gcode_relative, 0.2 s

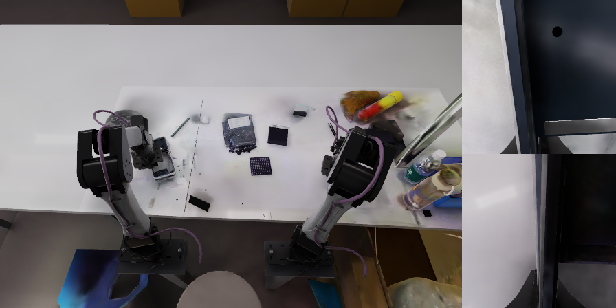R 287 -388 14, 15 -6 -99, -30 -95 1, 5. L 322 295 14, 16 6 -99, 33 -95 0, 5. Camera -172 -29 879, 53 2 -84, 2 -100 -1

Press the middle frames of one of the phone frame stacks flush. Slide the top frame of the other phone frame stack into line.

T1 G91 G1 X-4.9 Y-0.5 Z-0.1 A0.0 B-0.3 C7.8 S0.0
T2 G91 G1 X5.3 Y2.7 Z0.1 A0.0 B0.0 C-7.7 S0.0
